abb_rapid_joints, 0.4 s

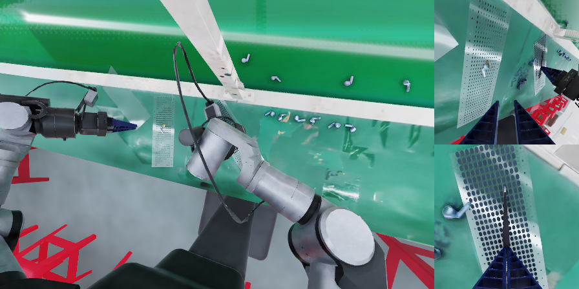R joints -63 -14 64 -78 -46 81 -53, 358 43 17, 17 12 -98, 58 -82 0, 4. L joints -8 74 -12 -76 122 74 86, 316 355 122, 18 -66 -73, 37 -64 67, 22. Camera 365 -74 686, -8 23 -97, 21 -95 -24
T_ROB_R: MoveAbsJ [-62.9,-14.1,63.6,-77.8,-46.3,80.5,-52.9], vmax, fine, tool0;
T_ROB_R: g_MoveTo 4.0;
T_ROB_L: MoveAbsJ [-7.8,74.0,-11.9,-75.7,122.0,74.2,86.1], vmax, fine, tool0;
T_ROB_L: g_MoveTo 21.7;

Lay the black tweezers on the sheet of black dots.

T_ROB_R: MoveAbsJ [-63.0,-14.0,63.6,-77.5,-46.4,80.3,-53.7], vmax, fine, tool0;
T_ROB_R: g_MoveTo 23.8;
T_ROB_L: g_MoveTo 21.1;
